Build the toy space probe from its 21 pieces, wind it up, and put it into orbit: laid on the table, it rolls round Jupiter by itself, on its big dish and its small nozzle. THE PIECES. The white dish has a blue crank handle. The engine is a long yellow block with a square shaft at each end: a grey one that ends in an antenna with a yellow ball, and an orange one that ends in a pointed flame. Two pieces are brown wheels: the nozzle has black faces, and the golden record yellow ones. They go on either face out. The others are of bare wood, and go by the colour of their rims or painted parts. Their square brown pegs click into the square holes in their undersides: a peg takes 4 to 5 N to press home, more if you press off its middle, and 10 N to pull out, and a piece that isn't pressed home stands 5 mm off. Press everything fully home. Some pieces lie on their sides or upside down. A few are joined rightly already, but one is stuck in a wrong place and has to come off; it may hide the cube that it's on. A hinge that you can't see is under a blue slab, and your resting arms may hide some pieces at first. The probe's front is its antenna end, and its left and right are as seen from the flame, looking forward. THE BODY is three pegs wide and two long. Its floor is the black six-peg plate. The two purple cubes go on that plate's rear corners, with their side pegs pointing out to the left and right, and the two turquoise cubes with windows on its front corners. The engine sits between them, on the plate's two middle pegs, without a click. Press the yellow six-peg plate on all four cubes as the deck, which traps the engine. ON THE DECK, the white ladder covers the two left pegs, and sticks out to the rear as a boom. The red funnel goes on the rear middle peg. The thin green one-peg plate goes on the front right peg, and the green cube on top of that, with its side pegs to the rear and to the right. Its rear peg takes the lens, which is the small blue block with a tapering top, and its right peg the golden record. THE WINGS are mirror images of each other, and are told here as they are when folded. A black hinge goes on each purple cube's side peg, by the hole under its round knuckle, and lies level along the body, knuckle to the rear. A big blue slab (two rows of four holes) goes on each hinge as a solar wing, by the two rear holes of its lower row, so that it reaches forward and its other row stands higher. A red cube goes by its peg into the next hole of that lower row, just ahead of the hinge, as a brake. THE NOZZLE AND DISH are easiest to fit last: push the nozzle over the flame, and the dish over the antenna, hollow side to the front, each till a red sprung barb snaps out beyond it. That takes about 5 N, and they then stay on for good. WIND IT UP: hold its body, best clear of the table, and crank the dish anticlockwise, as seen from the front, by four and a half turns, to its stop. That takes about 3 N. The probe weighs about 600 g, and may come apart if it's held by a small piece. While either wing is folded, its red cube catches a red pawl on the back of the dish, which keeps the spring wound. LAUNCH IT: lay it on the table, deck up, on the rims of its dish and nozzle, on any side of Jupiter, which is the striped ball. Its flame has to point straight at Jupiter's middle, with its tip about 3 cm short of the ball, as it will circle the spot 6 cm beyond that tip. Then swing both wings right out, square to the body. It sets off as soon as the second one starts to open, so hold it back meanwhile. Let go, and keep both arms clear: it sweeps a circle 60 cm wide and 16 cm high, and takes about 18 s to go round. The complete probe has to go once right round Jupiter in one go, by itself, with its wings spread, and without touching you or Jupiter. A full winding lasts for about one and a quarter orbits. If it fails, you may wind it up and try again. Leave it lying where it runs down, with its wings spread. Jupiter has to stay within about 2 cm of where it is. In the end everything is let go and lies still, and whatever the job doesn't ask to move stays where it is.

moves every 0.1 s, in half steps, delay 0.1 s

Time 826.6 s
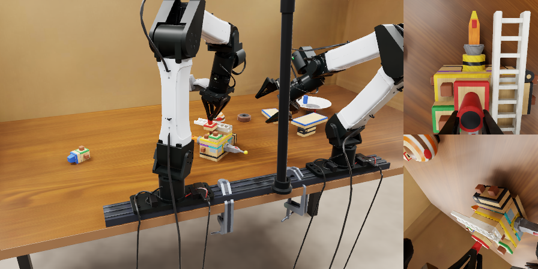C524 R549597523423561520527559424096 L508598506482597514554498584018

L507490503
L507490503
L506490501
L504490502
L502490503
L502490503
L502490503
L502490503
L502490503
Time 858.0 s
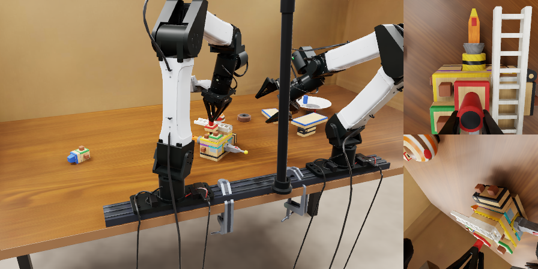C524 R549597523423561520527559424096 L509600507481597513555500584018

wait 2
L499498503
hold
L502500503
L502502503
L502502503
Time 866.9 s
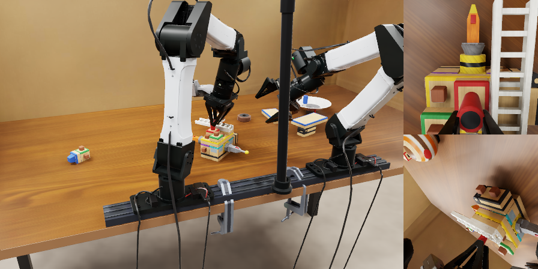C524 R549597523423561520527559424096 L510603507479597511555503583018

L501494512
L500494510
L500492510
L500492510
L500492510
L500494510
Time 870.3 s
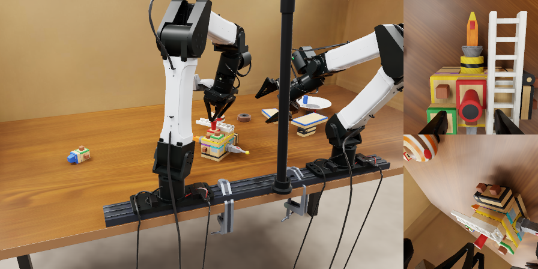C524 R549597523423561520527559424096 L510598508478597511555504583038

L475450524503500493500
L452462533500502493540
L437472536497504492540
L447482529496508493537
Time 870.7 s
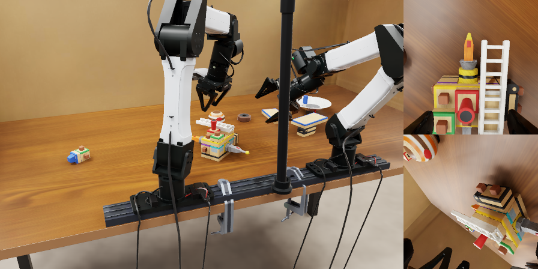C524 R549597523423561520527559424096 L504591513479597512553501585067

L446492524493510493518
L443500522491512494509
L432506524491512494500
L431512523490512492500
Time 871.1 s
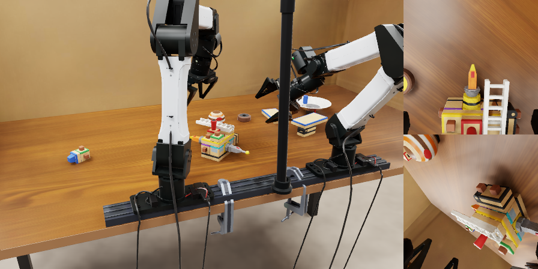C524 R549597523423561520527559424096 L492589518481597511554501584094

L431512520490512492500
L431514520492512491500
L460510515494512492500
L457512512496512493500
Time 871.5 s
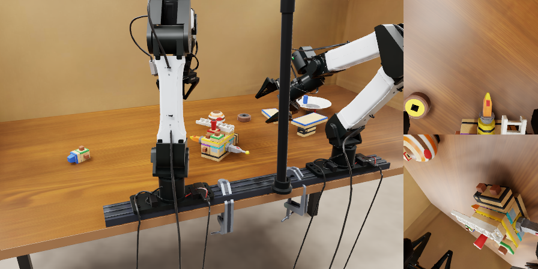C524 R549597523423561520527559424096 L479590520482598507554504584094

L450512512497512492500
L431514513496510491500
L455512512497510492500
L455514509497510492500
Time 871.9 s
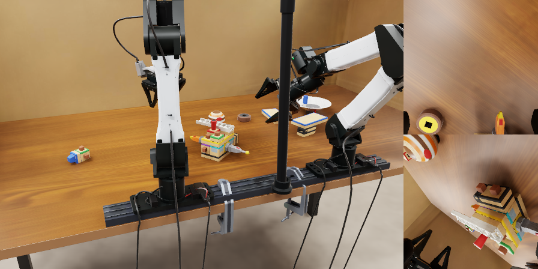C524 R549597523423561520527559424096 L467591521483598505556505583094

L448514506497510492500
L430516504498508489500
L453514505499508491500
L456514503499510491500
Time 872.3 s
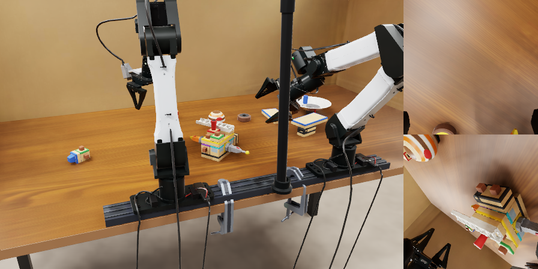C524 R549597523423561520527559424096 L456593521485599503557506582094

L450516500499512491500
L432518496500510490500
L453516498500508493500
L456514496502510492500
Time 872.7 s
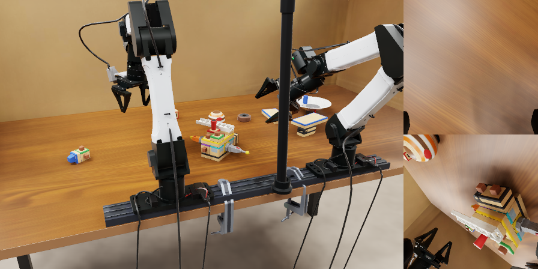C524 R549597523423561520527559424096 L445595519487599502558506581094

L451516495502510492500
L433520487500510490500
L454518493500508493500
L456518492502510492500
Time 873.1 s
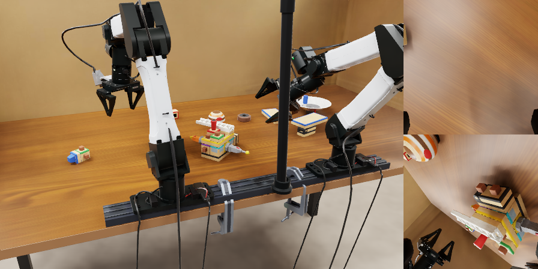C524 R549597523423561520527559424096 L435597515489599501559506580094

L451518488503510491500
L436524481503508491500
L455520487502508492500
L461522485503510491500
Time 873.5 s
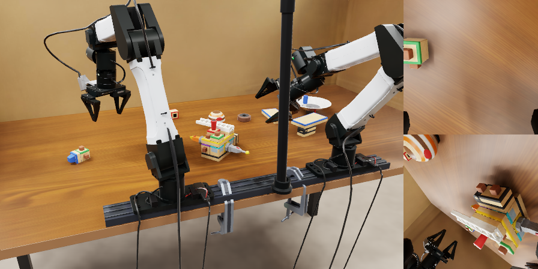C524 R549597523423561520527559424096 L426599511490600501560505580094

L456522482503510491500
L443528469503508491500
L460524481502506492500
L466524482503508491500
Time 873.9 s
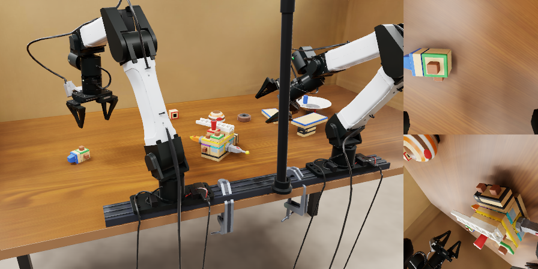C524 R549597523423561520527559424096 L416602505493600499561505579094

L469526483503508491500
L465528478506508491500
L469526480504506492500
L481524486503508491500
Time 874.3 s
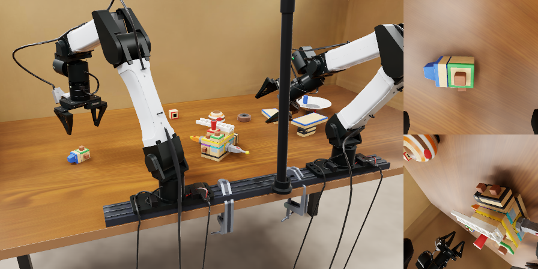C524 R549597523423561520527559424096 L410605500494600499562504578094

L490526490503508491500
L493524493503506491500
L494520495504504492500
L498522497503504491500
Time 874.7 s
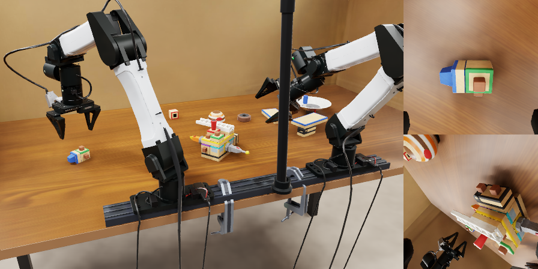C524 R549597523423561520527559424096 L406607496496600499564504577094

L499522498503504491500
L499522498503502491500
L498522497506502491500
L500518500504502492500
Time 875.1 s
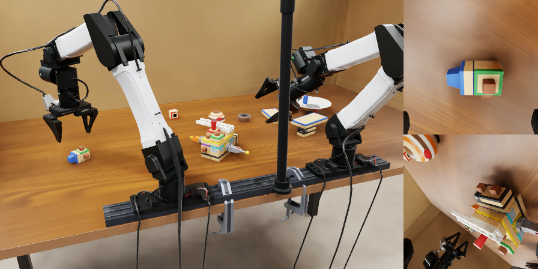C524 R549597523423561520527559424096 L404608494497600498565503576094

L505516504504502492500
L510516508504502492500
L510516508504502492500
L510516508504502492500
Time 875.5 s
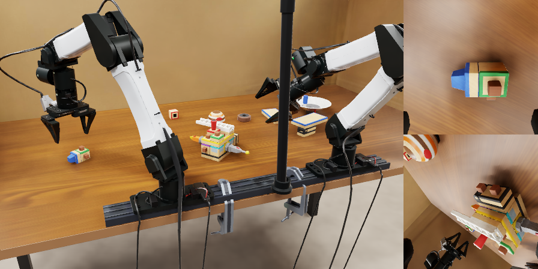C524 R549597523423561520527559424096 L403608494497600499565503576094

L510516508504502492500
L512516507504500492500
L512516507504500492500
L512516507503500491500
L511516505503500491500
L511516505503500491500
L511516505503500493500
L511514505503500493500
L511514505503500493500
L512518507503500493500
L512520507504500492500
L513528505503500491500
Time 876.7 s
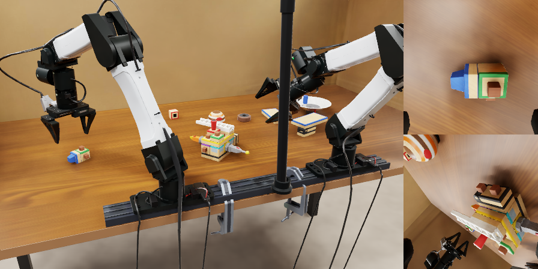C524 R549597523423561520527559424096 L403609494497600500565502576094

L516536506502498489500
L518550505502498489500
L521560503501498487500
L523566501500498486500
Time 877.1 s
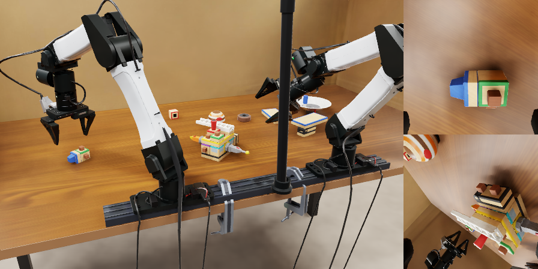C524 R549597523423561520527559424096 L402610495496600501565502576094

L523564501501498487500
L523552501501498487500
L524546500501498487500
L521544503502498489500
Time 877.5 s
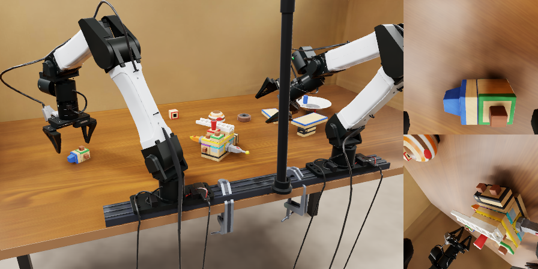C524 R549597523423561520527559424096 L402617495497600500565502576094

L523544501502498489500
L523542499499498488500
L522540500499498488500
L520540501500498490500
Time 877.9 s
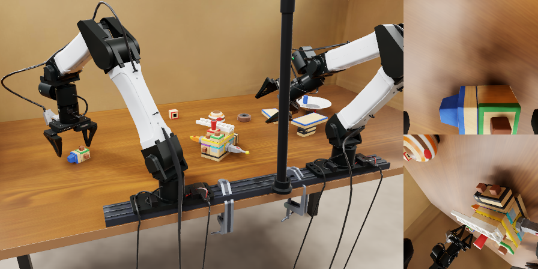C524 R549597523423561520527559424096 L403620495497600500565502576094

L522540500500498490500
L523536499500498490500
L523534499500498490500
L522528500500498490500
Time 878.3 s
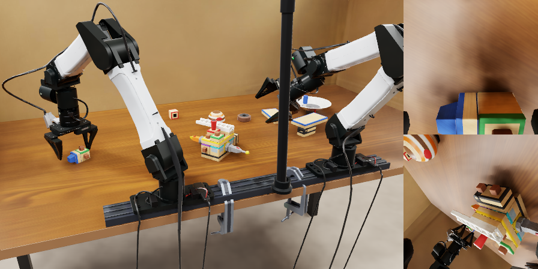C524 R549597523423561520527559424096 L402623495497600500565502576094

L522526500499498488500
L522524500500498490500
L520524501500498490500
L520522501500498490500
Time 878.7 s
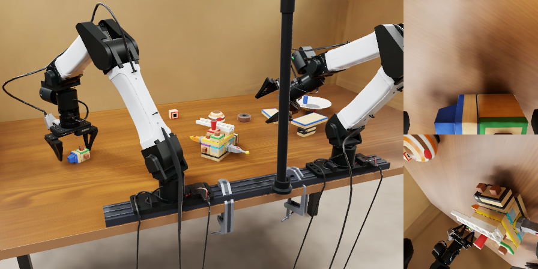C524 R549597523423561520527559424096 L403624495497600500565502576094

L520522501500498490500
L520520501500498490500
L520520501500498490500
L520520501500498490500
L520520501500498490500
L520520501500498490500
L520518501502498492500
L517514500503498493500
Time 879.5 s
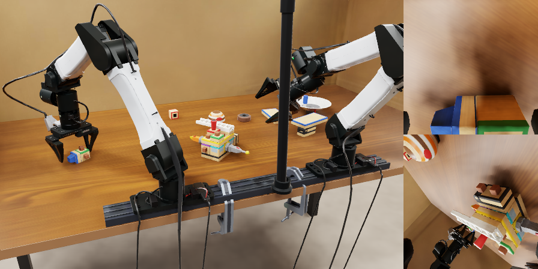C524 R549597523423561520527559424096 L404625495499600500565500576094

L508506502
L503502505
L501502504
hold
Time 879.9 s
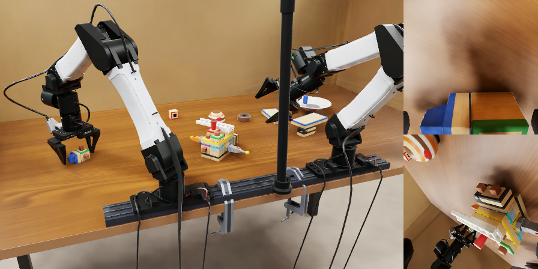C524 R549597523423561520527559424096 L405626495501600500565499576094

hold
R504498499 L501502502500500500460
R506496498 L501502502500500500460
R515486497 L501502502500500500460
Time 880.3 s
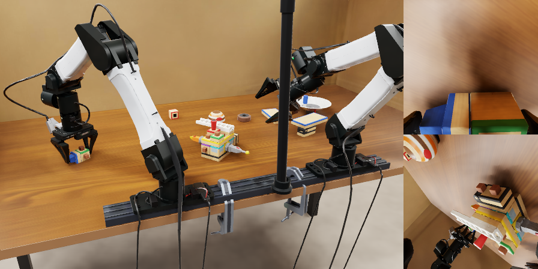C524 R549597523423561520527558423096 L405626495502600500565499576069

R521476498 L499502503500500500460
R523450506515498504500 L499502503500500500460
R521428513523496506500 L501502502500500500460
R518410516535494505500 L501502502
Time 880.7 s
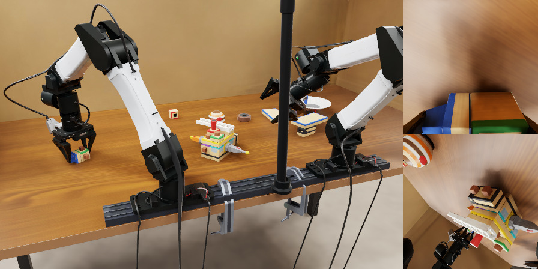C524 R553596522425563520527556422096 L405626495502600500565499576063

R513400520541492504500 L500502500
R507424514533494502500 L500502500
R506424513534494501490 L498496501
R510420510536496500490 L501490502
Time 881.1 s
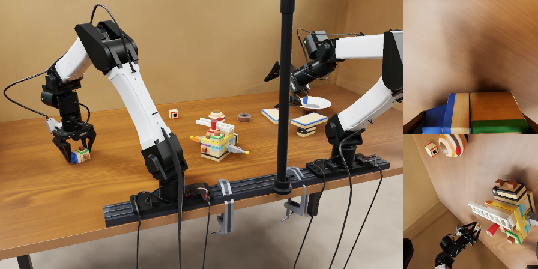C524 R555583524424558528527569432093 L405626495502600500565499576063

R510418515536498500494 L499488503
R512412511539500497500 L498474504
R517414508538502496500 L497460502
R517420508537504497500 L492454506
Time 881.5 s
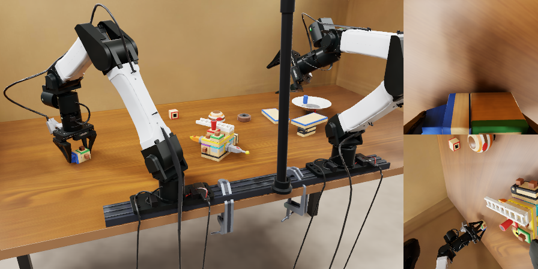C524 R556572525423552536528579445085 L406626494503600499564499576063

R519416504538504496500 L483452514507500507490
R522414500539504493500 L483454514508500509490
R521418498537506494500 L486456512507500507490
R521414495539506493500 L486458512506500508490
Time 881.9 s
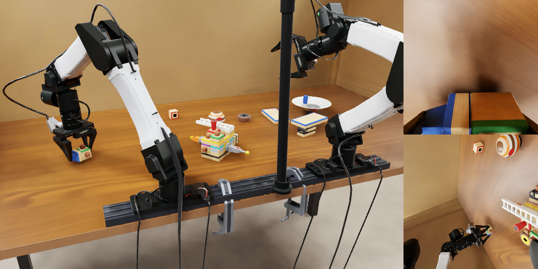C524 R558559525423545545528587460085 L407624493505600498564498576063

R524416489539506493500 L483458514507500510490
R524416489539506493500 L483460514507500510490
R525418483539508493500 L483462511507500510490
R526416478538508491500 L483462511507500510490
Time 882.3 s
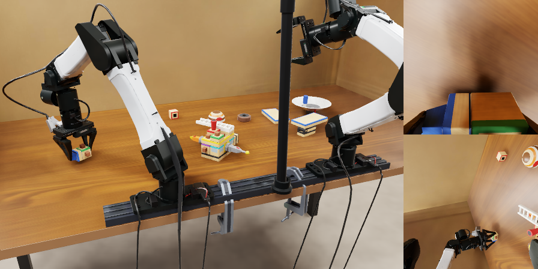C524 R560545522424536554529593478085 L407624493505600498564498577063

R526418475536508492500 L483462511507500510490
R526416470537508494500 L485462513507500510490
R525418466536508492500 L485462513507500510490
R527418462536508492500 L483462511507500510490
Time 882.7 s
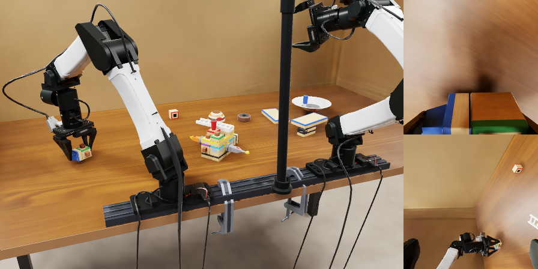C524 R563533517426528561530595493085 L407624493505600498564498577063

R530414465538510491500 L483462511507500510490
R530414465536510492500 L483462511507500510490
R525428473530510491500 L483462511507500510490
R525434466529508493500 L483462511507500510490
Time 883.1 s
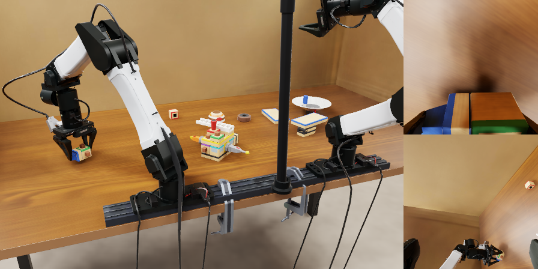C524 R567519511429518568533594509085 L407623494505600498564498577063

R525436462529508493500 L488466511506500508490
R526428453530506494500 L490472507504500507490
R519446463524504496500 L495486503
R521446464521506495500 L498496501
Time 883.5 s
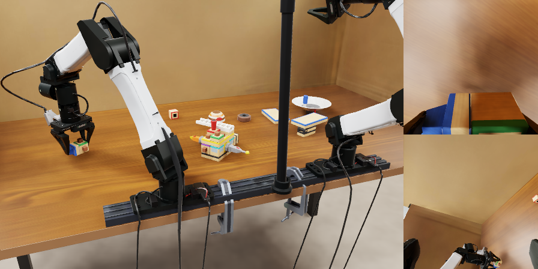C524 R570509504430510571535591521085 L405619495502600501564498577063

R525446462519506496500
R529428454525506498500
R521452474517504496500
R519452485512504497500
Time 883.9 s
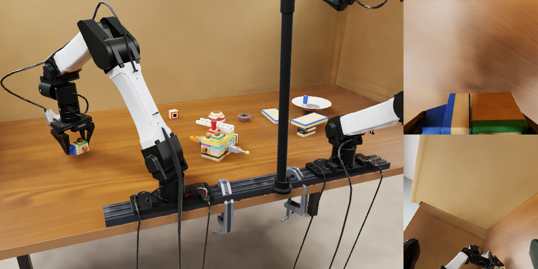C524 R574499495431501572535588533085 L405619495502600501564498577063

R519446489508502497500
R519442492508502497500
R509440506503498498500
R499438523498492497500
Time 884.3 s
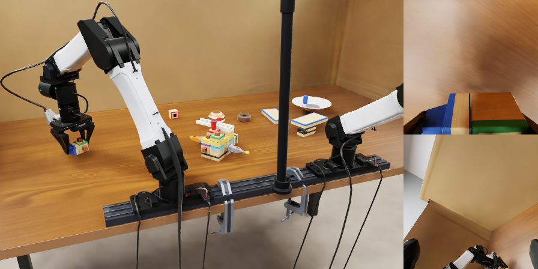C524 R576489490429497570534586538085 L405619495501600501564498577063

R475454548487490495500
R461476563481492494500
R458490563481494494500
R469494540485494496500
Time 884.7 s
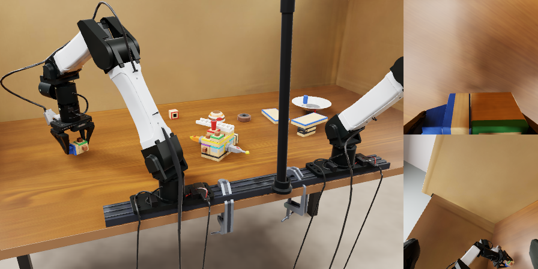C524 R572482496424503565534587536085 L405619495501600501564498577063

R475496524487494499500
R481498515488496501500
R480500513488494501500
R477502513490492500500
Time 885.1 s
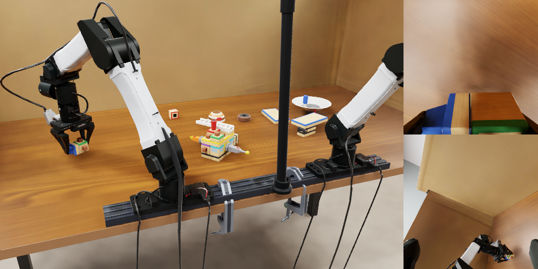C524 R568481501422508562534589531085 L405619495501600501564498577063

R477502513490492500500
R480504509490494500500
R481502508491494501500
R480502506491494501500
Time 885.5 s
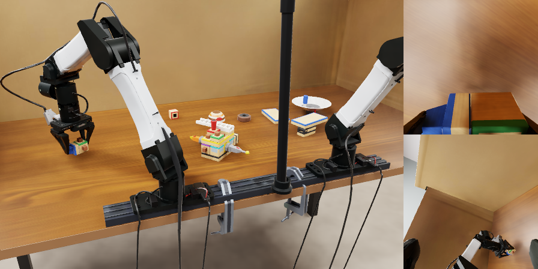C524 R565482503421512560534590528085 L405619495501600501564498577063

R486502505493496500500
R494500509
R501500512496506501500
R503500512496508501500
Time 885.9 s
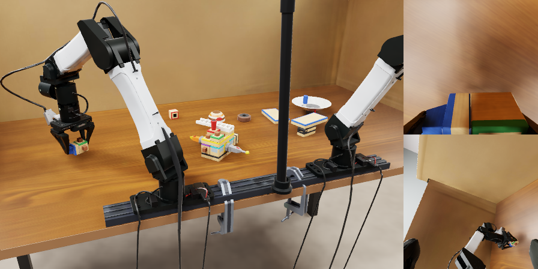C524 R563482502417513555533590528085 L405619495501600501564498577063

R504502509497506499500
R501502509498506501500
R500502507
R501504509
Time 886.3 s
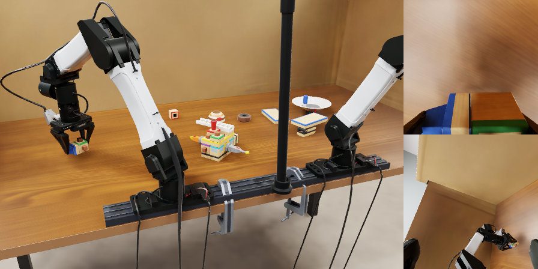C524 R563482503418513555533590527085 L405619495501600501564498577063

R506500508498506501500
R504500507
R503498505
R502498503
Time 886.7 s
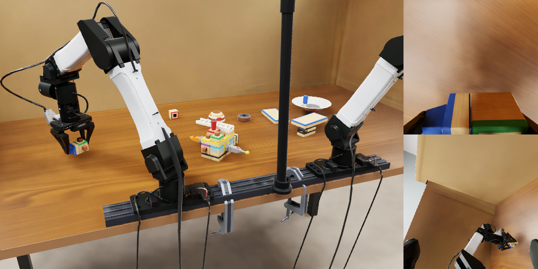C524 R563482503418514556533590527085 L405619495501600501564498577063

R502498503
R503498505
R503498505
R502500503
R502498503
R503500505
R503500505
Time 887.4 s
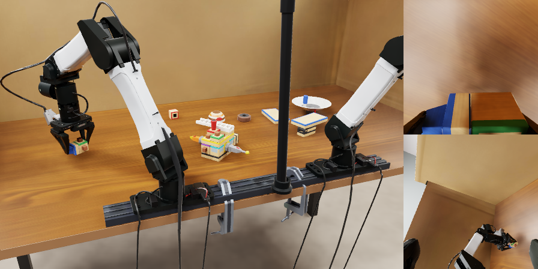C524 R563482503418514556533590527085 L405619495501600501564498577063

R502500503
R476508514492498498500
R450518527484496494500 L502500499
R431526544479496490500 L499498498
R445524547482502491500 L501500497
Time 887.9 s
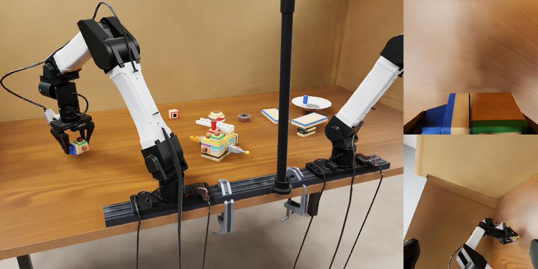C524 R558483503416516551533591525085 L405619495501600501564498577063

R444530538482500491500
R446528524481498494500
R436530524480496492500
R457520519484500494500
